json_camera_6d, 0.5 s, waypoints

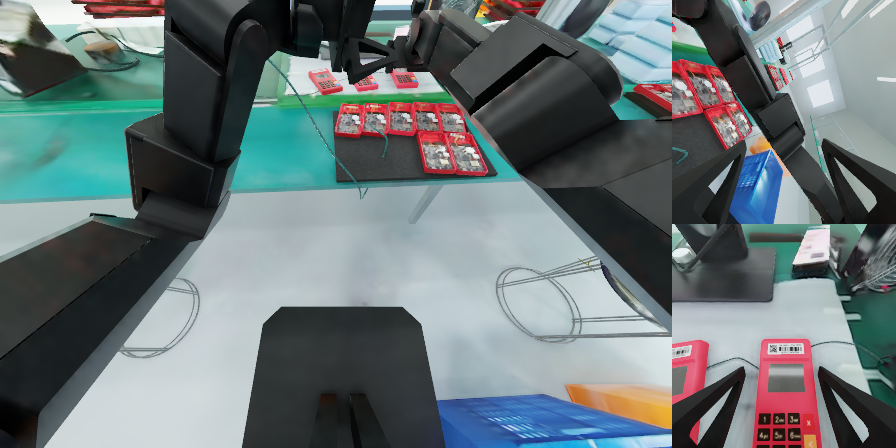R 196 -470 565, -6 -32 95, 100 -6 5, 84. L 89 -251 230, 97 -9 21, 20 -11 -97, 87. Base. Camera 305, 0 -50 -87
{"right": {"position": [0.196, -0.470, 0.565], "rotation": [-0.046, -0.946, -0.321, 0.997, -0.064, 0.045], "gripper": 0.084}, "left": {"position": [0.089, -0.251, 0.230], "rotation": [-0.107, -0.990, 0.089, 0.205, -0.110, -0.973], "gripper": 0.087}, "base": [0.000, 0.000, 0.000]}

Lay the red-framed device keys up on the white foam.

{"right": {"position": [0.196, -0.480, 0.510], "rotation": [-0.051, -0.945, -0.323, 0.997, -0.069, 0.045], "gripper": 0.084}, "left": {"position": [0.089, -0.250, 0.230], "rotation": [-0.106, -0.990, 0.090, 0.204, -0.110, -0.973], "gripper": 0.088}, "base": [0.000, 0.000, 0.001]}
